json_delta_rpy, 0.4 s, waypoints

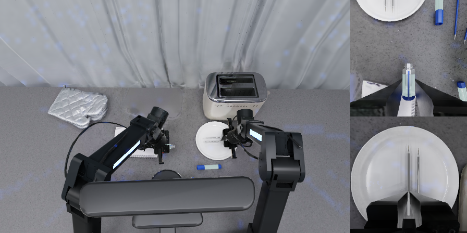R 408 -239 19, 20 31 -93, 98 -2 20, 3. L 368 8 105, 5 -28 -96, -100 1 -6, 18. Camera 70 -19 929, 47 -1 -89, -6 -100 -2

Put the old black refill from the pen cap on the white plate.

{"right": {"position": {"x": -0.2, "y": -0.4, "z": -1.1}, "rotation": {"roll": 0.1, "pitch": 0.7, "yaw": 0.1}, "grip": 0.21}, "left": {"position": {"x": -0.7, "y": -0.7, "z": -0.3}, "rotation": {"roll": 0.2, "pitch": -0.3, "yaw": -0.1}, "grip": 0.00}}
